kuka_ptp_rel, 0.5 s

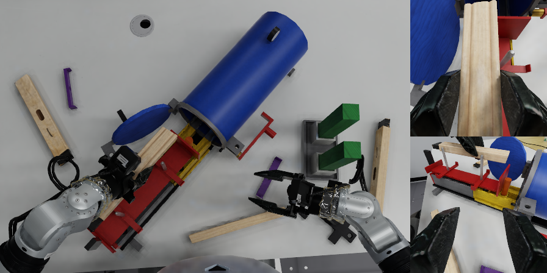R joints 20 -71 11 -27 49 -6 47, 184 -87 147, 28 92 -26, 96 -30 -2, 43. L joints -9 68 1 -43 -86 68 8, 239 128 138, 50 -46 -73, -67 -74 1, 35. Camera 123 12 839, 23 -1 -97, -4 -100 0

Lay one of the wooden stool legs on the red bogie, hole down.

R: PTP_REL {A1 -0.03, A2 -0.01, A3 0.04, A4 0.04, A5 0.11, A6 0.03, A7 0.07}
R: GRIP(43.4)
L: PTP_REL {A1 0.12, A2 -1.58, A3 -1.99, A4 -1.56, A5 0.58, A6 0.20, A7 2.16}
L: GRIP(21.1)
